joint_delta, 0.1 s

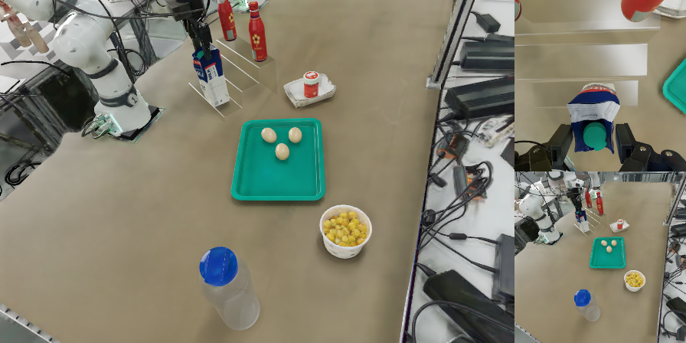R joints 22 -40 14 -162 10 123 -31, 262 182 218, 0 0 -100, 86 -51 0, 51. Camera 880 -597 728, -35 55 -76, 90 41 -12

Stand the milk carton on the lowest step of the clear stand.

R498481489533494443499502
